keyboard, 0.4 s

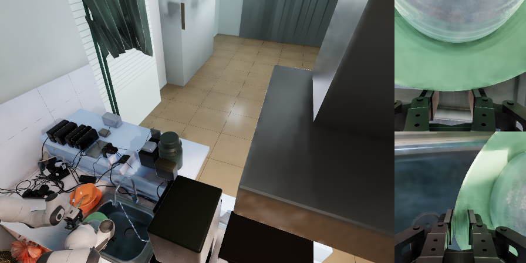R -586 1437 614, -31 92 24, -84 -39 38, 15. L -809 1458 696, 16 99 -5, -29 0 -96, 32. Camera 1512, 0 66 75, 100 0 0

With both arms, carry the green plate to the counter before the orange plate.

R> a37 r6 s12 q2 x15 L> a41 r4 s18 k1 q2 l1
